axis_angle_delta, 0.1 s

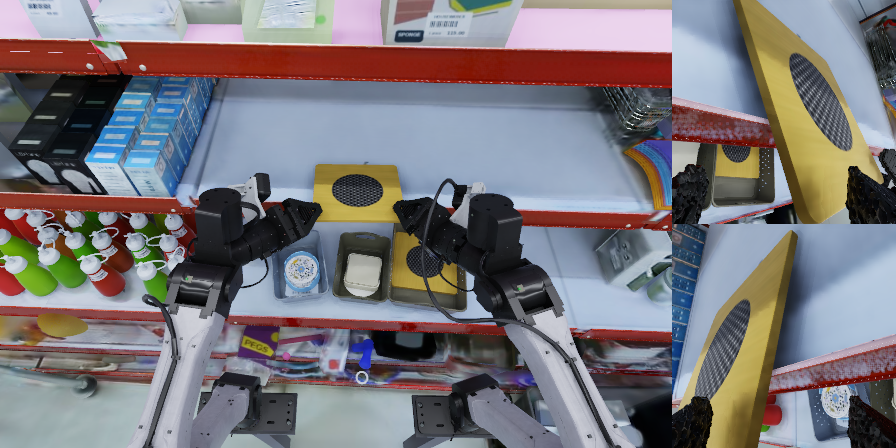R 280 -88 351, 75 54 -39, -1 -58 -81, 68. L 273 99 358, 68 -65 -35, -15 -59 80, 68. Camera -134 39 930, 56 1 -83, 1 -100 0

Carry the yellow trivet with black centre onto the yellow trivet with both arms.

right position: -0.4 1.1 1.1; rotation: 0.96 0.24 -0.16 16.3; gripper: 6.0
left position: 0.0 -0.9 0.5; rotation: -0.88 0.40 0.24 14.7; gripper: 6.3
